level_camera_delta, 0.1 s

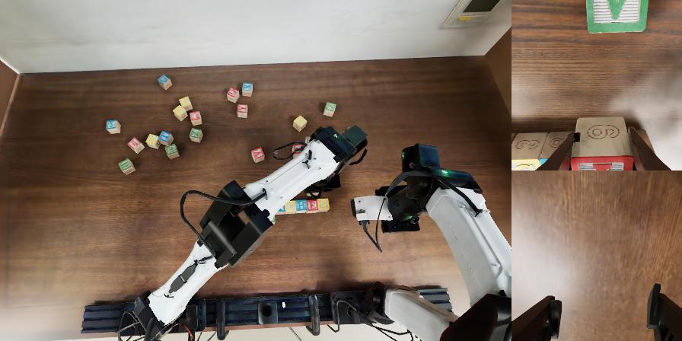R 312 702 151, 0 100 -1, -6 1 100, 61. L 152 740 237, 1 100 1, 100 -1 6, 30. Camera 794, 0 93 36, 100 0 0

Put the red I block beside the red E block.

R500500500500500500501 L500513497501499499488
